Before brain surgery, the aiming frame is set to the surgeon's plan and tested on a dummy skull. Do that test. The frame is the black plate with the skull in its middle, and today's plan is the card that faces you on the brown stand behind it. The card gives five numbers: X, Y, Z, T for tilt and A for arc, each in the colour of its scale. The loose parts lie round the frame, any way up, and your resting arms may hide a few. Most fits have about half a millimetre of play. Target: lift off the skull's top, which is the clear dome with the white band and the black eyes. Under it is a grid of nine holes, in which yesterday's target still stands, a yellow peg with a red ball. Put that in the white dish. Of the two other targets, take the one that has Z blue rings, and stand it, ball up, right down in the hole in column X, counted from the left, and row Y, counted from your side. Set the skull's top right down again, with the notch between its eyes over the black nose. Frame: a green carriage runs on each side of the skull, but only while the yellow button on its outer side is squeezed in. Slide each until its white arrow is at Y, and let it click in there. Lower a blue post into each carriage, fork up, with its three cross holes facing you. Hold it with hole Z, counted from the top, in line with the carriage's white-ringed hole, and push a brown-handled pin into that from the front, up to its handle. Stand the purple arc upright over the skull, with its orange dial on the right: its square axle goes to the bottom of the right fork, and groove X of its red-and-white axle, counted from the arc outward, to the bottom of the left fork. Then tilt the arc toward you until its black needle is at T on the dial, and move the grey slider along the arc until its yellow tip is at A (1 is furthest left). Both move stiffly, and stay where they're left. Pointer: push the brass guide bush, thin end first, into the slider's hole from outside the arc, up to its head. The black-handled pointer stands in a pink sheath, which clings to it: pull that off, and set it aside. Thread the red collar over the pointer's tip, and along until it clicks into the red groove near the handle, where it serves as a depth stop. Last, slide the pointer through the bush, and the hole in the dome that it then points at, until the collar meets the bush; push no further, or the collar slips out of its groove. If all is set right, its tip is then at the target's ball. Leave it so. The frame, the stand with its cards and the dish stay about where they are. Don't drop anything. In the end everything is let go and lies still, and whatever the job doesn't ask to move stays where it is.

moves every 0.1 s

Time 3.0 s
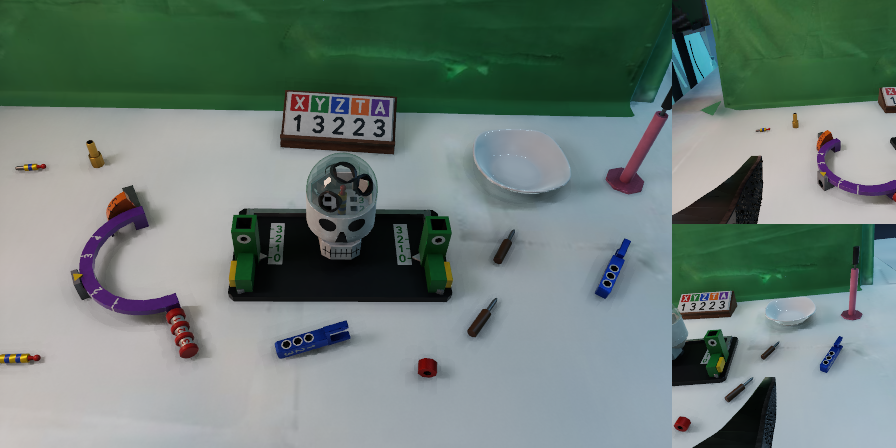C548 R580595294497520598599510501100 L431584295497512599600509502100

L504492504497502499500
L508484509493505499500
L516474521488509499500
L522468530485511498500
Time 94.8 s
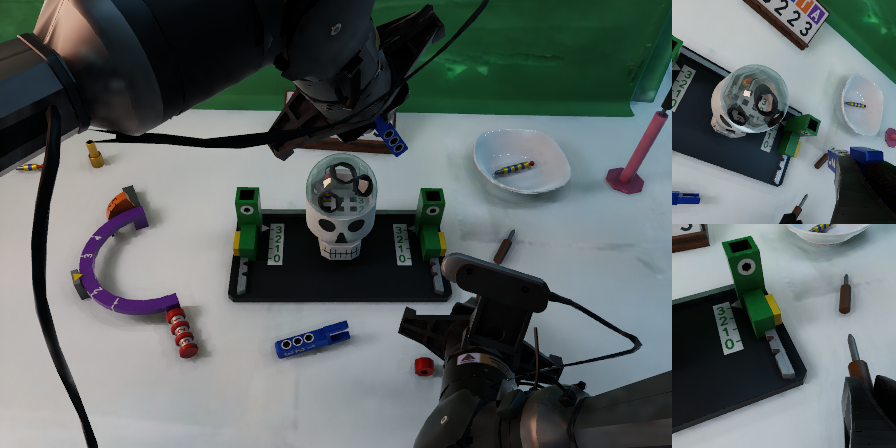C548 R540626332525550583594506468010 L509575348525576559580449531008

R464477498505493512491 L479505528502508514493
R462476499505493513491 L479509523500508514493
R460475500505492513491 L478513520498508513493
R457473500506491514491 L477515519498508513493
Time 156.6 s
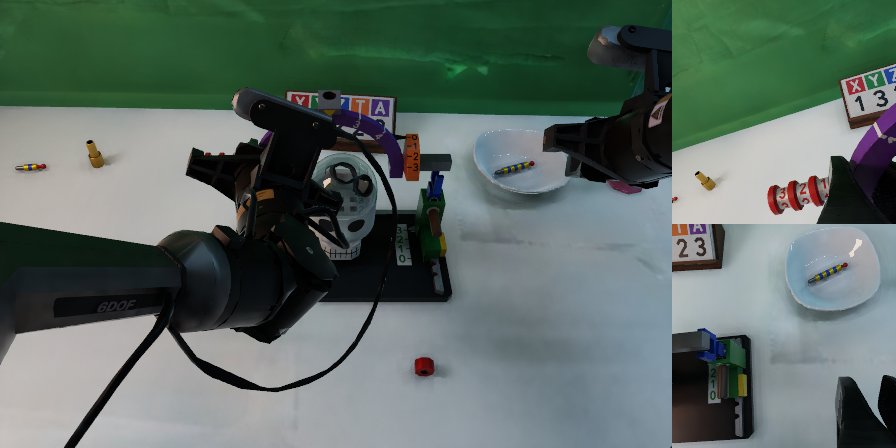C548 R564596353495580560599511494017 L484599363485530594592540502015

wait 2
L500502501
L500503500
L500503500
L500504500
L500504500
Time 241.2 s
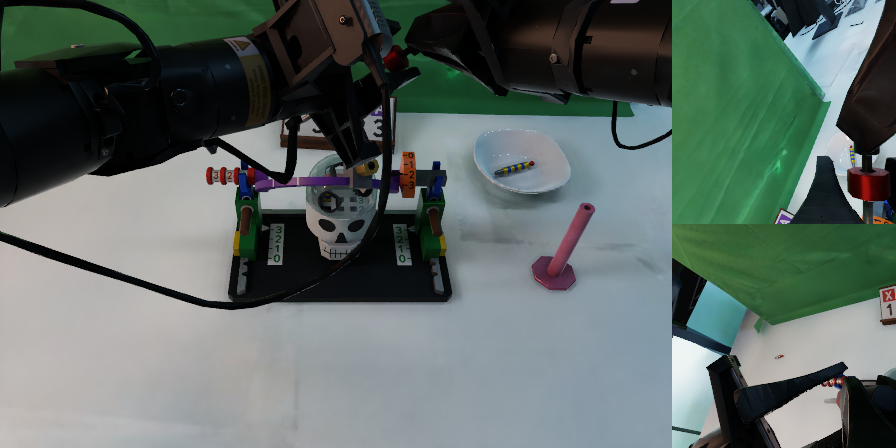C548 R517559347438537570568569524012 L516561348576521561541558429029

hold
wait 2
L492499496
L484498490
R505501498506502496490 L479496484
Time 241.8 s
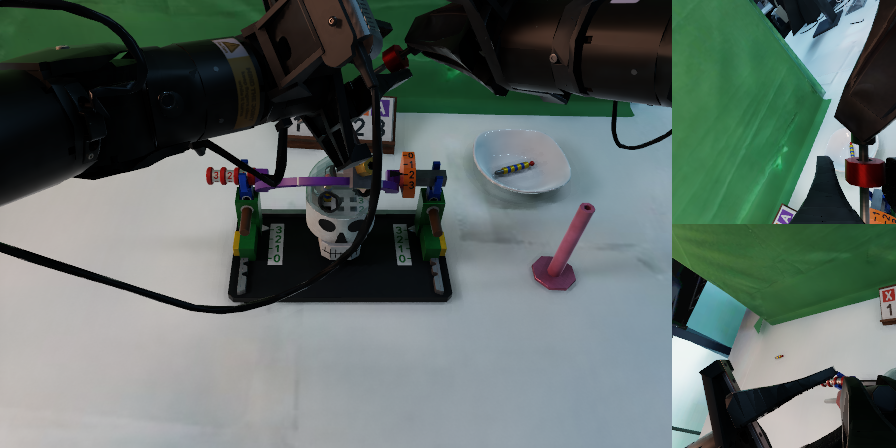C548 R518559347439537570569569524012 L513561346576522562541558429029

R509502495512504491490 L477495480
R511501491516504488490 L477509484495499497500
R512498489519504486490 L477525489490497495500
R509497493514502489490 L485524494491497496500
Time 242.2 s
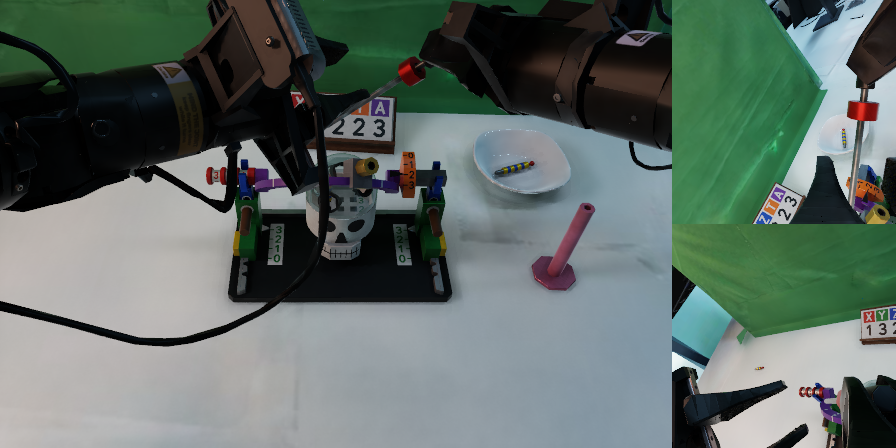C548 R521560344446532577577557530012 L505564343574524562544553427029

R508497493513501490490 L484525496491496495500
R507497491514501490490 L481526495490496494500
R507498490514501491490 L480527494490496493500
R506498488515500490490 L477529494489494493500
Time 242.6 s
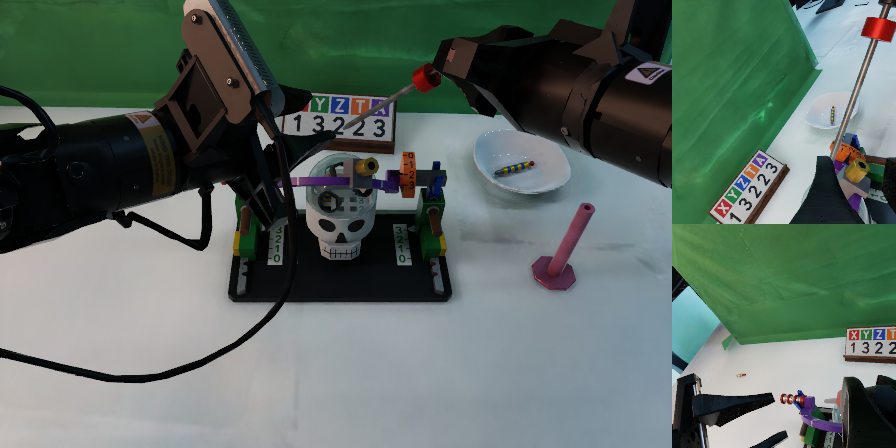C548 R523560342450528582582546535012 L499573342572528563550542425029

R507499487516499489490 L476529493489493492500
R505499487514499491490 L479525493490494492500
R504501485514498491490 L477525492491493492500
R504502483515498491490 L476524491491492492500
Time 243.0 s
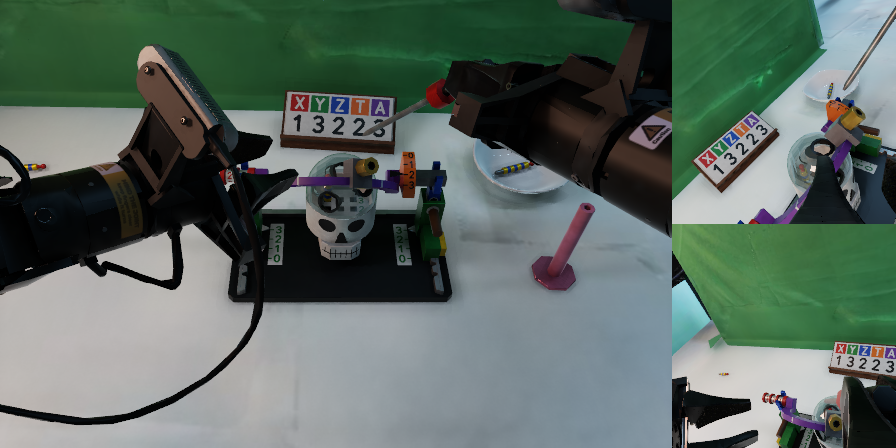C548 R525561337452521585586529542012 L490584340568532566561526425029

R503502484514498492490 L478521491492492492500
R502505483513497492490 L487511494496495495500
R502507483512497491490 L495502497499498497500
R501507484510497492490 L499498498
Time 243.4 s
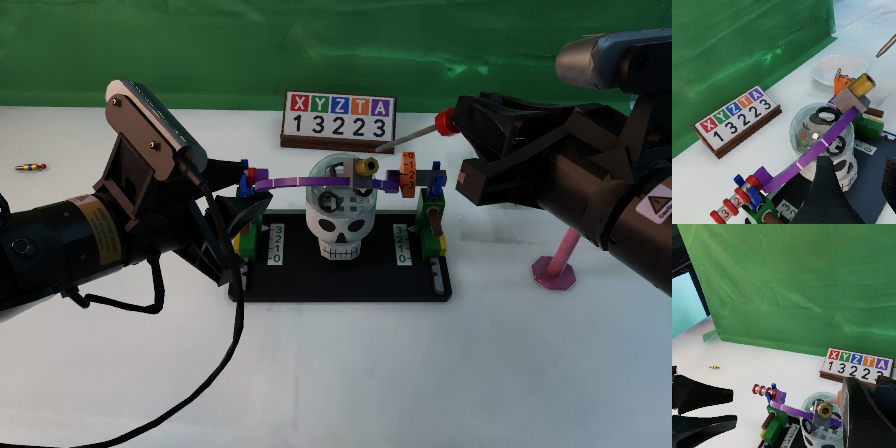C548 R526564332451515586587517547012 L485589339565533568566519428029

R501506486509497493490 L500498498
R501502491507498495490 L501498497
R499502496505499496490 L501498497
R497503499504499497490 L501499498
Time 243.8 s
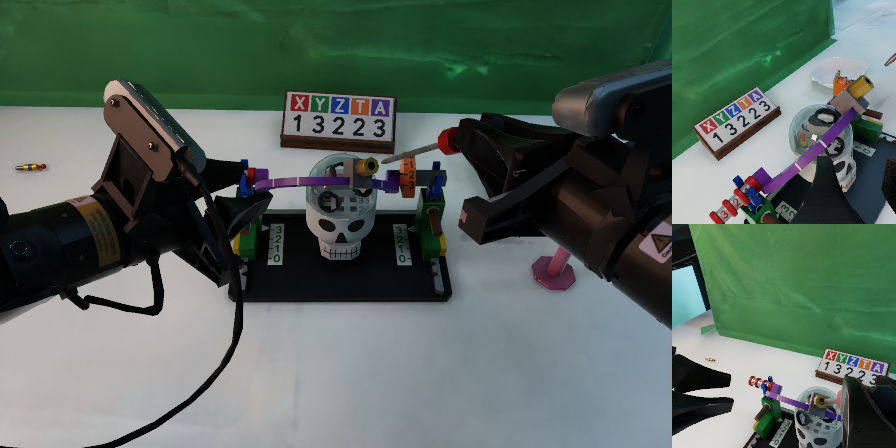C548 R526566330450513586587510549012 L485588339565533569567519428029

R496505501503499498490 L500499499
R496508503
R495510503
R496509502
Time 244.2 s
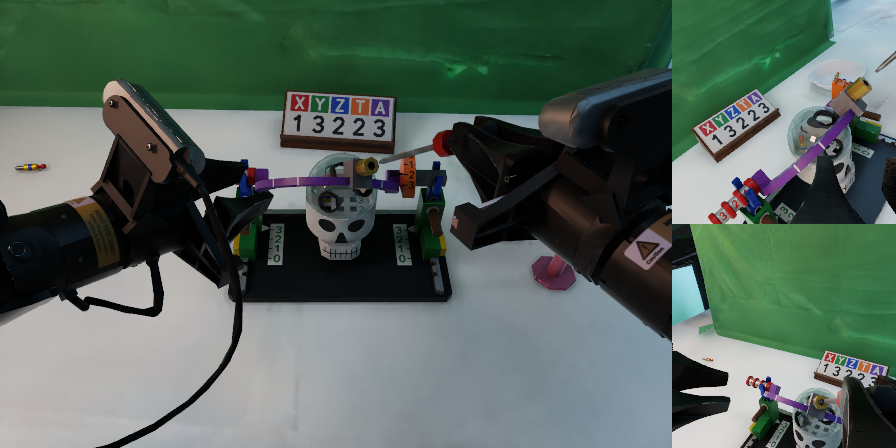C548 R525567330450512586587508549012 L485588338566532568566519428029

R497506501
R498503500
R498502499
R498502499
R498502500
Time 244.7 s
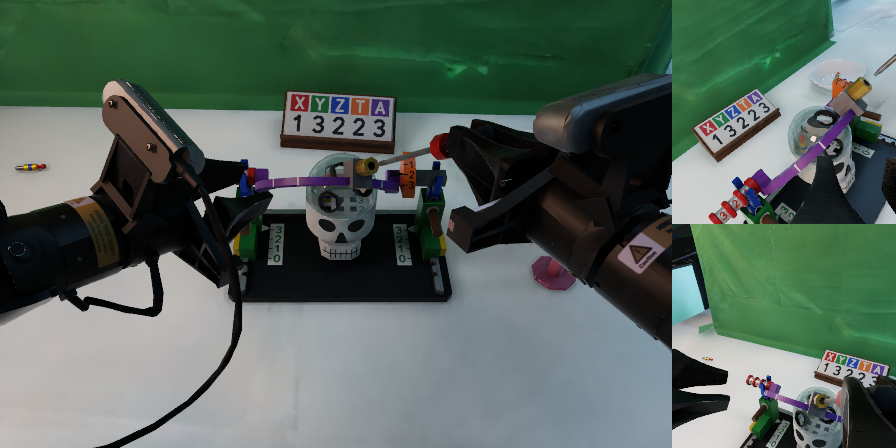C548 R525568331450511586587507550012 L485588338566532568566519428029

R499502500
hold
hold
hold
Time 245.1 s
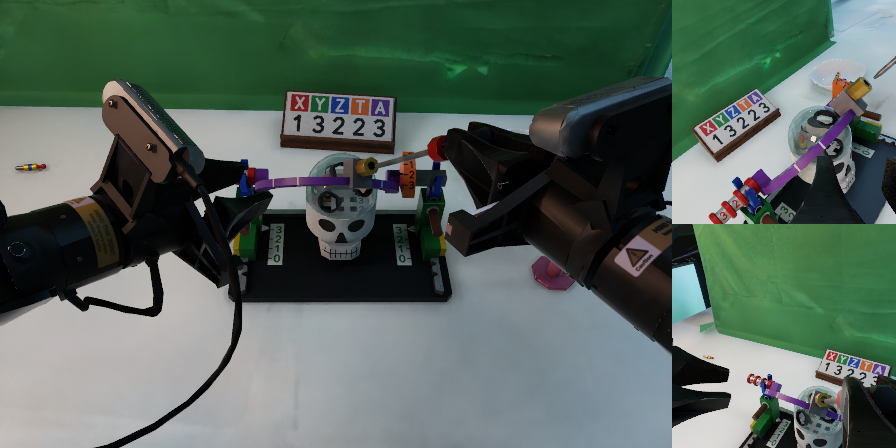C548 R525568330449511585586507550012 L485588338566532568566519428029

hold
R499501502
R498501503
R498501504
R498500504
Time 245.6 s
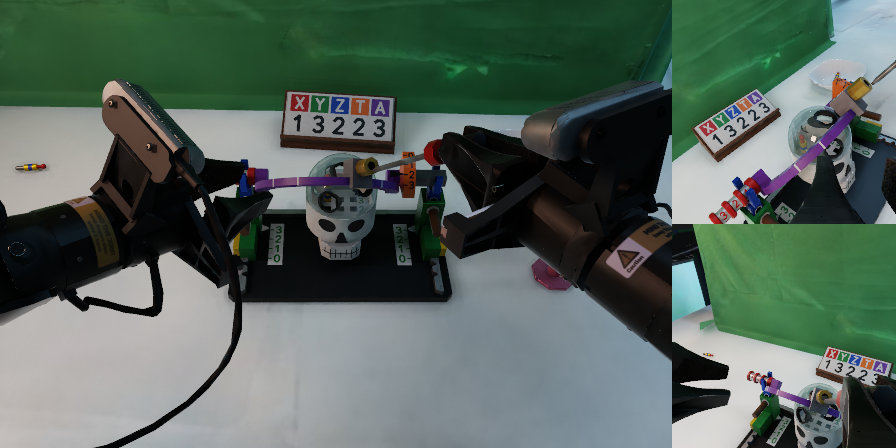C548 R524570331449512585586507550012 L485588338566532568566519428029

R498498503
R500497502
R500496502
R500497502
R500497502
R500497502
R500497501
R500497501
R500497501
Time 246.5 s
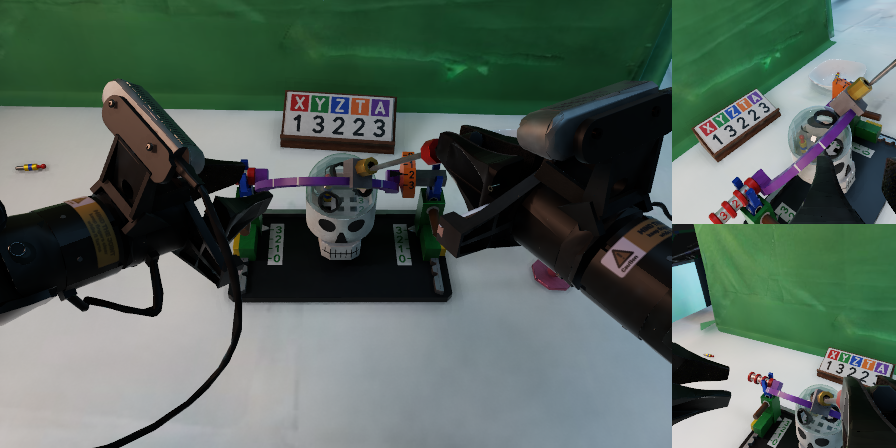C548 R523570331449512585586507551012 L485588338566532568566519428029

R501498501
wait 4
R500501501
R499501501
R499502502
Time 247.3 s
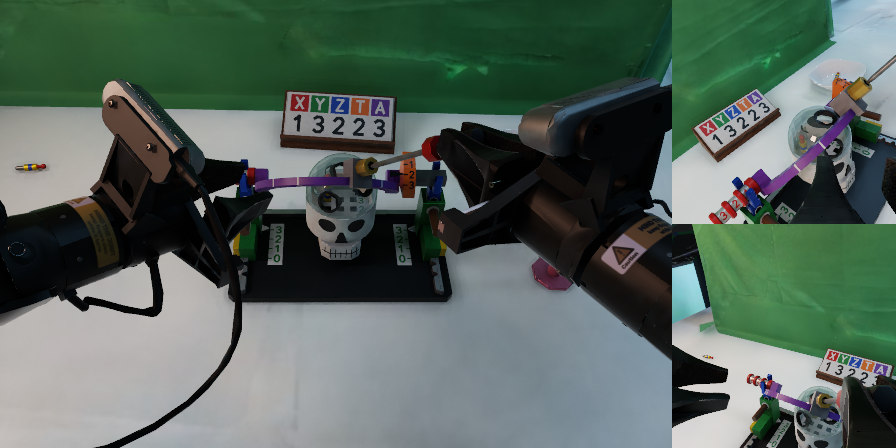C548 R524570332449512585586507550012 L485588338566532568566519428029

R499502502
R499502503
R498501503
R499501502
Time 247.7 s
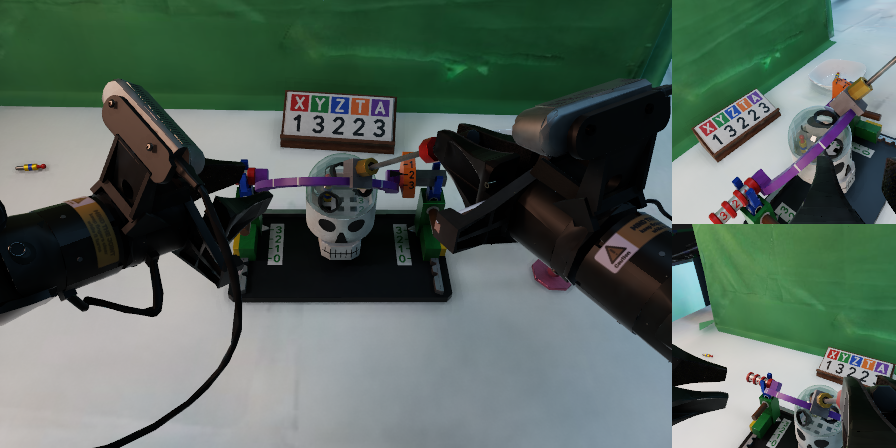C548 R523570332449512585586507550012 L485588338566532568566519428029

hold
hold
hold
R499502502
R498504504
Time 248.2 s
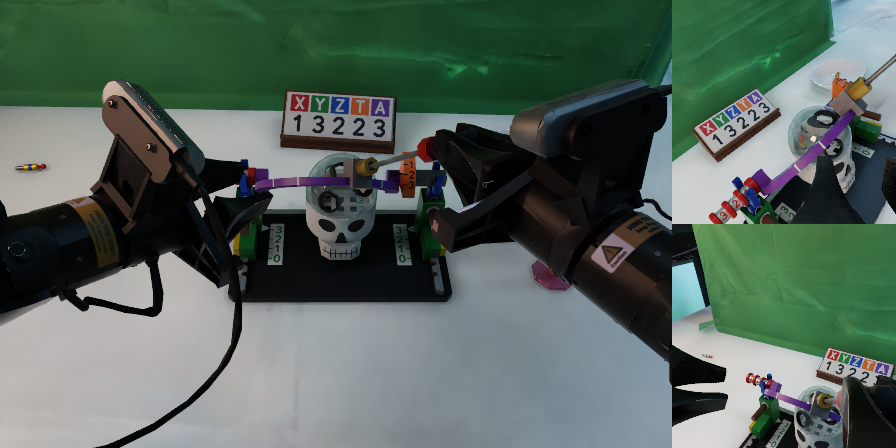C548 R523571333449512585586507550012 L485588338566532568566519428029

R495507505
R494508505
R493510506501500500490
R491511505
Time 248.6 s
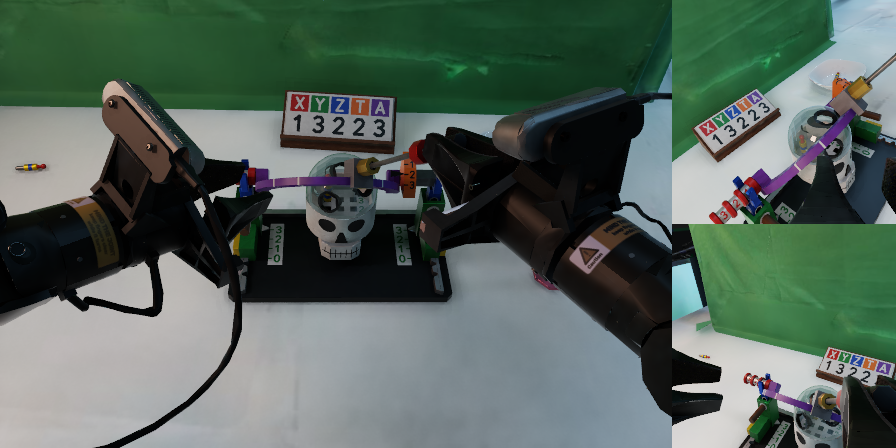C548 R522574335450511586587507550012 L485588338566532568566519428029

R491511506
R491511506
R491513508501500500490
R490514509
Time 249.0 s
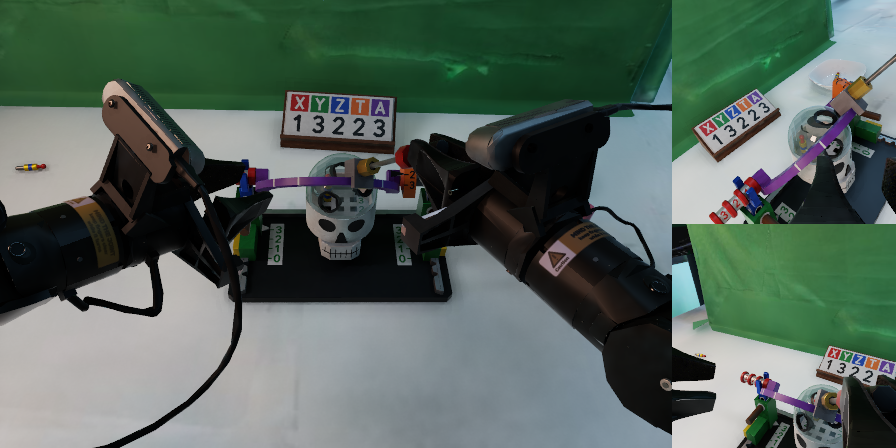C548 R519578338450511586587506549012 L485588338566532568566519428029

R490514510
R490514510
R491513510
R492512510
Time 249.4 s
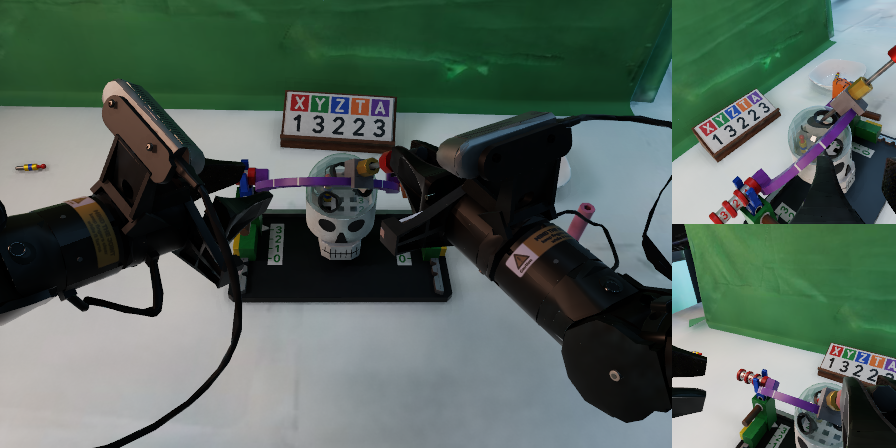C548 R517583342450511586587506549012 L485588338566532568566519428029

R494509507
R494507506
R495506505
R495506505
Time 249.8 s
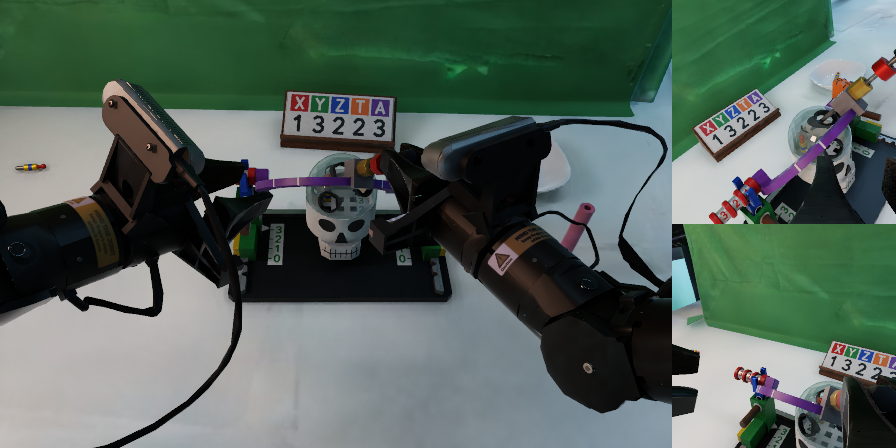C548 R515585344450511586587506549012 L485588338566532568566519428029

R496505504
R497504502
R497503502
R497502502
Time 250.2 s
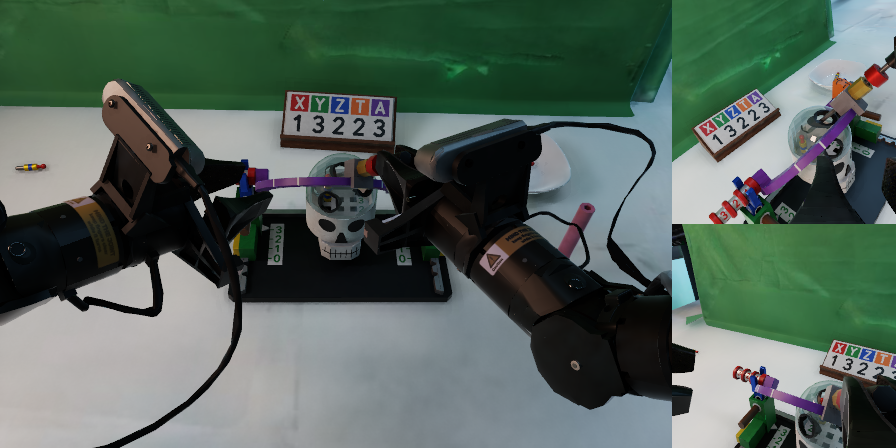C548 R514587346450511586587506549012 L485588338566532568566519428029

R497502502
R497502501
R498501500
hold
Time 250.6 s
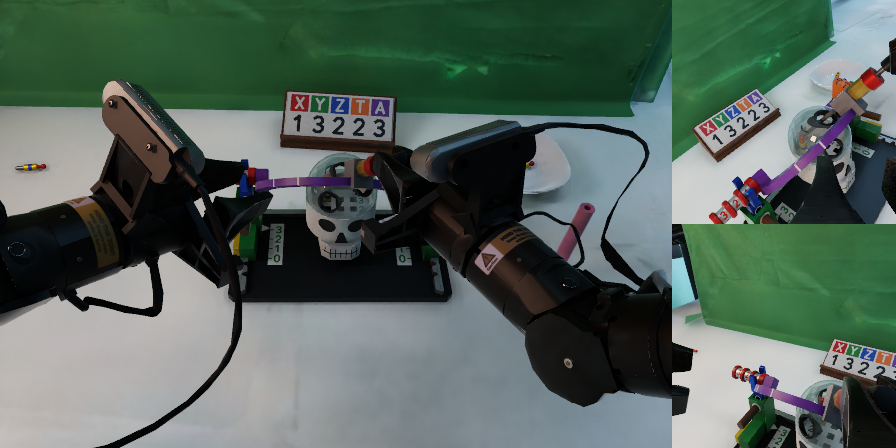C548 R514588346450511586587506549012 L485588338566532568566519428029

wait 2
R497500498
R496500497501501499490
R495499497
R495499497501502498490
R496499497
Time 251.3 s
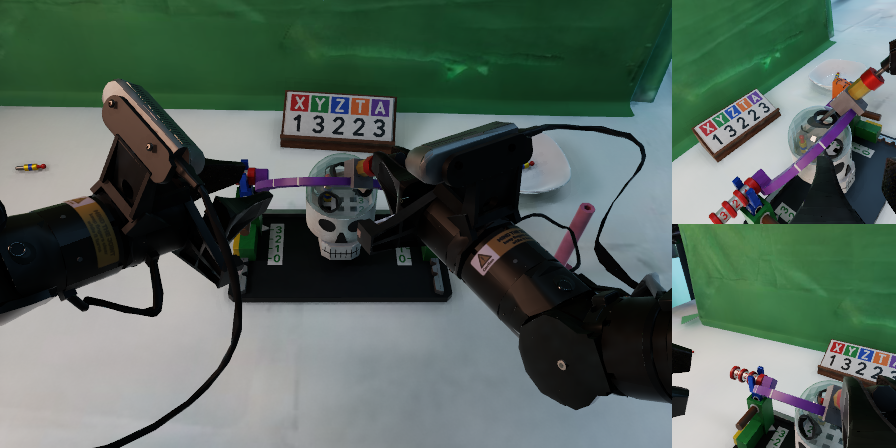C548 R514588346452511587588505548012 L485588338566532568566519428029

R496500498
R497500498
R497499498
R497500498
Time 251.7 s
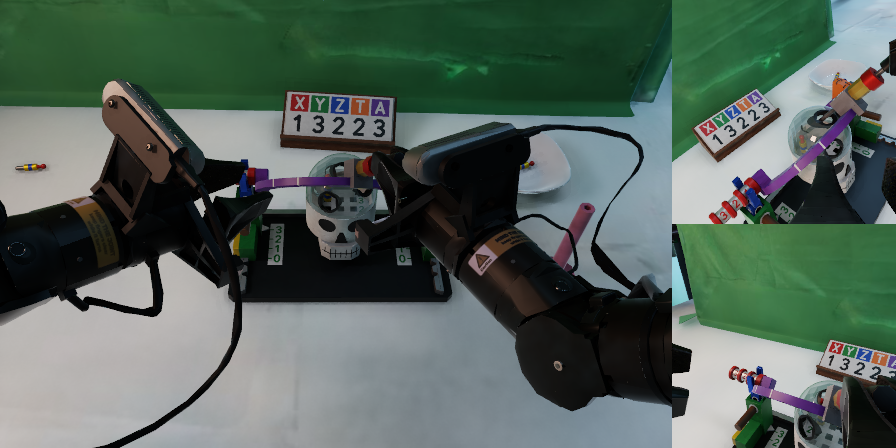C548 R513588346453511587588504547012 L485588338566532568566519428029

R497500498
R497500498
R498500499
R498500499
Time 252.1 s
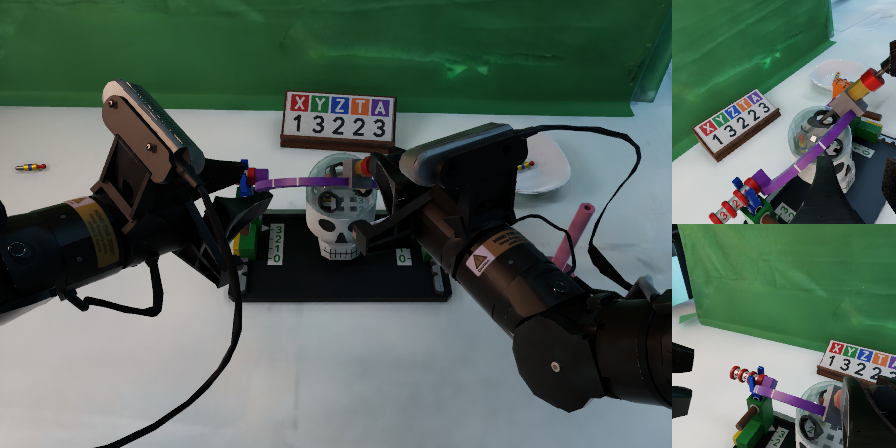C548 R513588346453511587588504547012 L485588338566532568566519428029

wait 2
R499500499500499500516
R500500499500499500516
R500500500500500500512
hold
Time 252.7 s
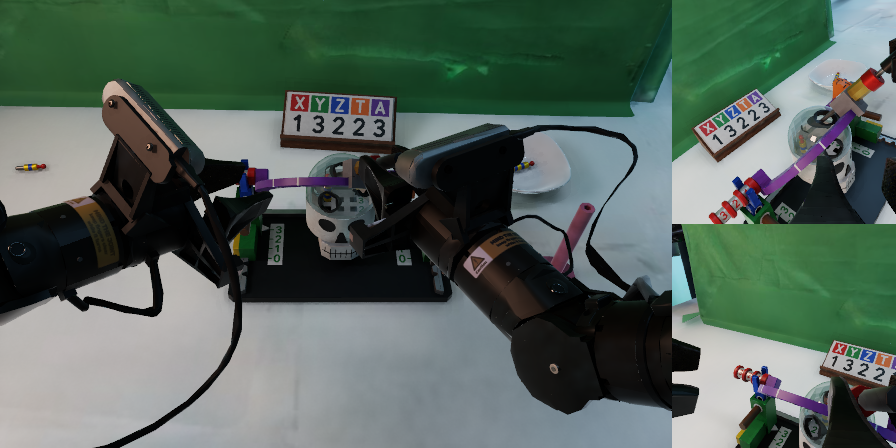C548 R512587345452510587588504548026 L485588338566532568566519428029

R502500501
R502500501
R502501501
R506500493
R511499486
R514499479
R514499478
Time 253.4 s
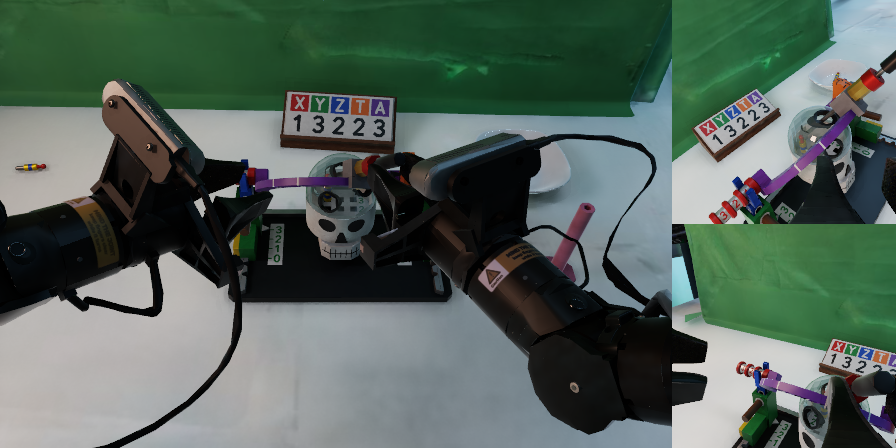C548 R514587341452510587588504548026 L485588338566532568566519428029

R513499481
R509500487
R508501489
R507501489
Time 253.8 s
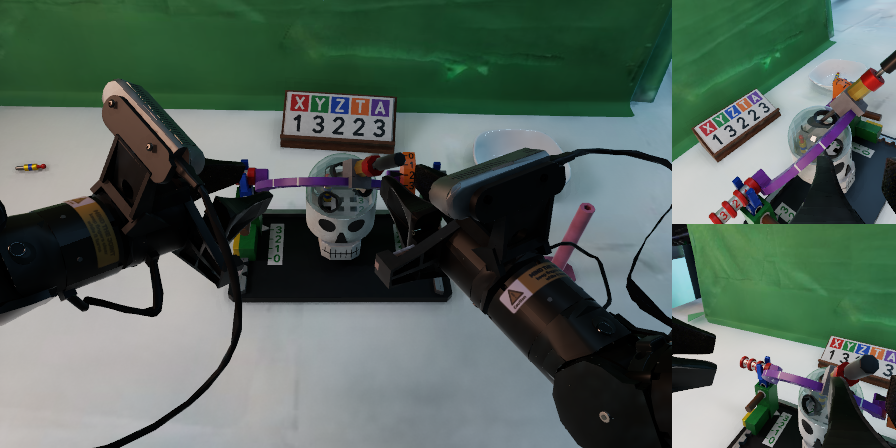C548 R517586337452510587588504548026 L485588338566532568566519428029

R508501489
R508501490
R508501490
R507502490
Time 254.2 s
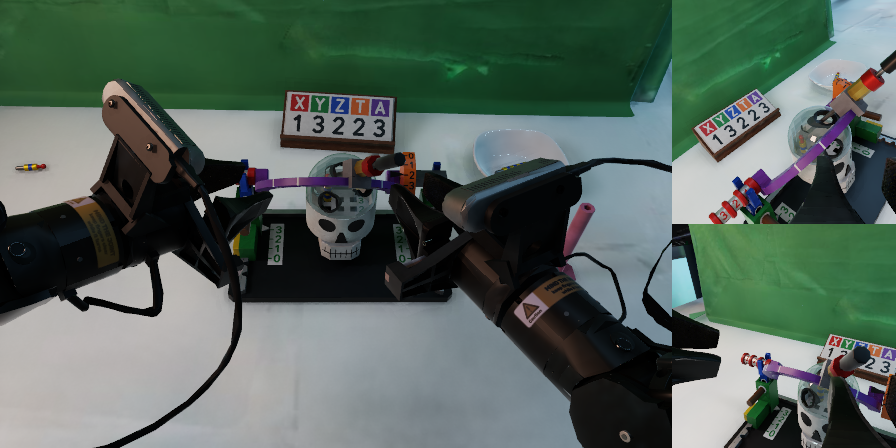C548 R518586334452510587588504548026 L485588338566532568566519428029

R506502491
R505502494
R504502496
R504502497
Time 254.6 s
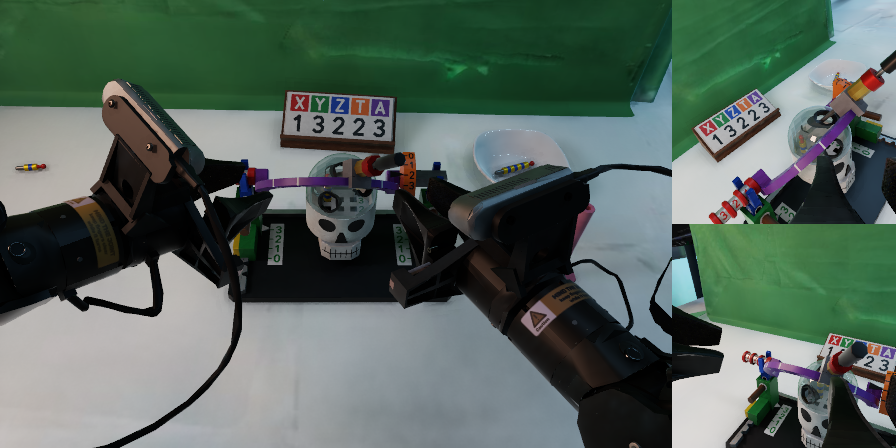C548 R519586333452510587588504548026 L485588338566532568566519428029

R503502498
R503502498
R503502498
R503501498
R502501499
hold
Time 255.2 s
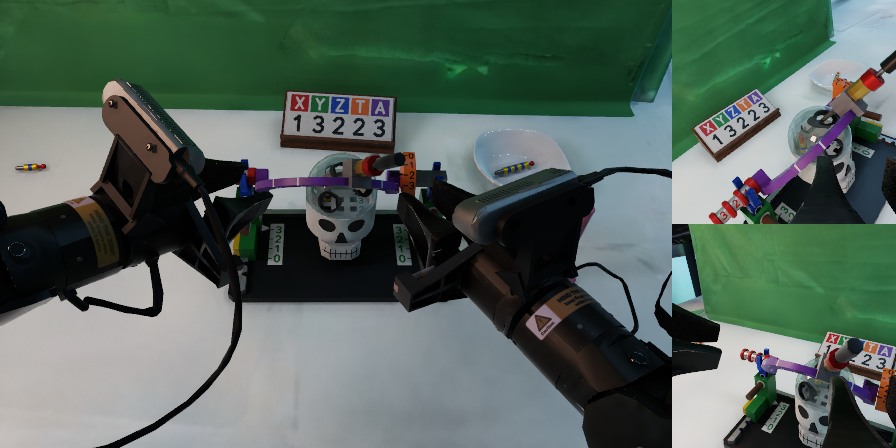C548 R520586333452510587588504548026 L485588338566532568566519428029

hold
hold
hold
hold
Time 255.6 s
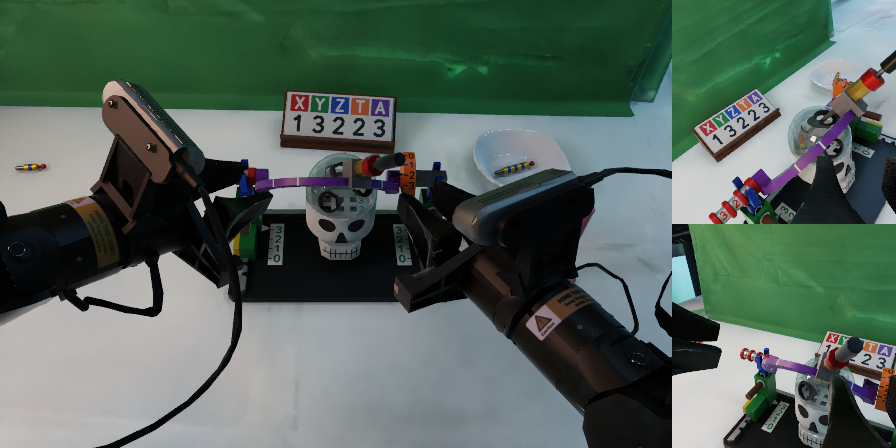C548 R520586333452510587588504548026 L485588338566532568566519428029

hold
hold
hold
hold
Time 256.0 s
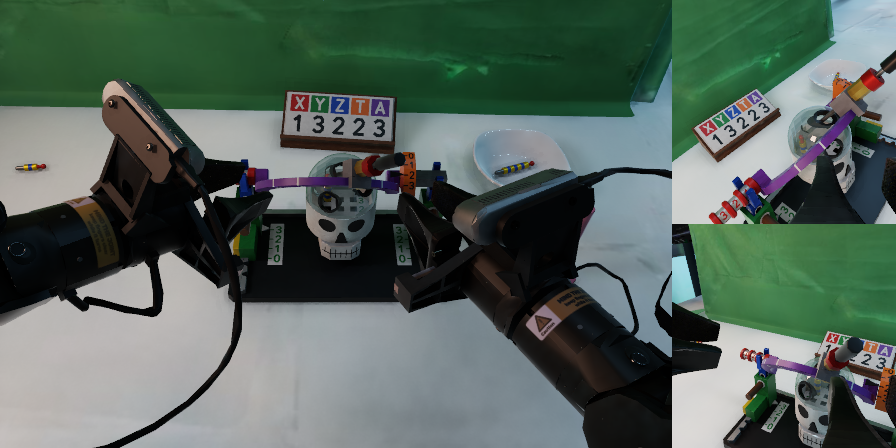C548 R520586333452510587588504548026 L485588338566532568566519428029

hold
hold
hold
hold
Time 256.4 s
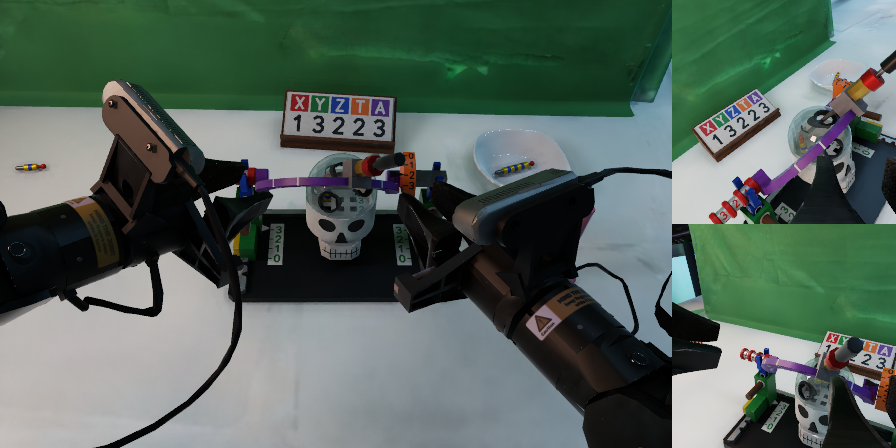C548 R520586333452510587588504548026 L485588338566532568566519428029

done
